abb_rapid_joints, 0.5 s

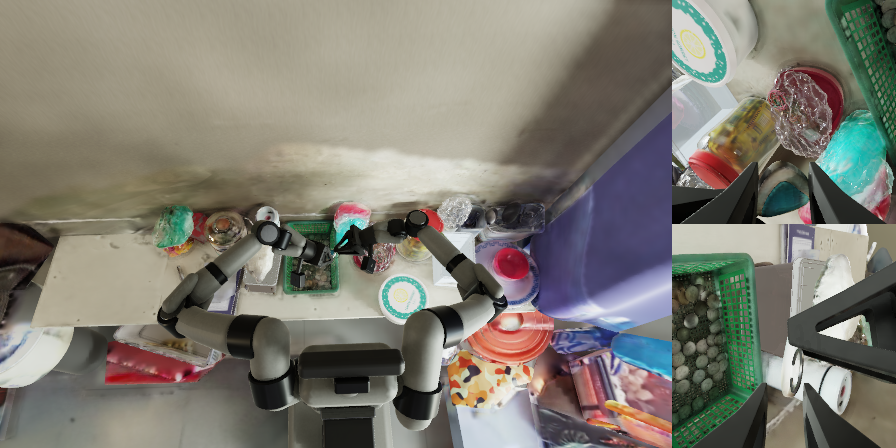R joints -38 47 -42 -101 -33 -61 -33, 388 -3 265, -12 81 -57, 3 58 82, 19. L joints -42 56 -43 -122 -69 -62 -22, 364 35 255, 5 -57 -82, 51 72 -48, 26. Camera -90 35 1350, 46 -3 -89, -4 -100 1
T_ROB_R: MoveAbsJ [-37.5,46.6,-41.9,-101.2,-32.7,-60.7,-33.2], vmax, fine, tool0;
T_ROB_R: g_MoveTo 18.9;
T_ROB_L: MoveAbsJ [-41.6,55.9,-43.2,-121.7,-69.1,-61.6,-21.7], vmax, fine, tool0;
T_ROB_L: g_MoveTo 26.2;

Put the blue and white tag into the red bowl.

T_ROB_R: MoveAbsJ [-36.4,44.7,-42.2,-101.4,-34.5,-59.5,-33.2], vmax, fine, tool0;
T_ROB_R: g_MoveTo 18.6;
T_ROB_L: g_MoveTo 23.9;
